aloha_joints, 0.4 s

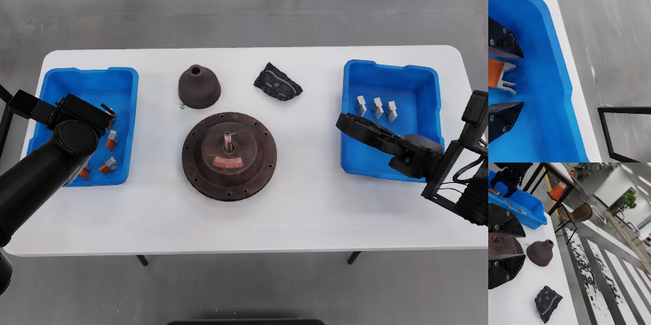R joints -12 -80 40 -120 -104 2 5, 466 -189 273, 67 65 -36, 35 -70 -63, 21. L joints -52 33 -75 -51 126 -16 77, 502 458 28, -1 58 -81, 96 -21 -17, 52. Camera 147 5 864, 38 -1 -93, -1 -100 0
[-0.906, 0.577, -1.308, -0.887, 2.203, -0.279, 1.343, 0.50, -0.212, -1.397, 0.697, -2.100, -1.820, 0.042, 0.080, 0.20]

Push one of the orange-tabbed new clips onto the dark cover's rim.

[-0.905, 0.566, -1.309, -0.854, 2.208, -0.269, 1.327, 0.00, -0.212, -1.397, 0.697, -2.100, -1.820, 0.042, 0.080, 0.20]
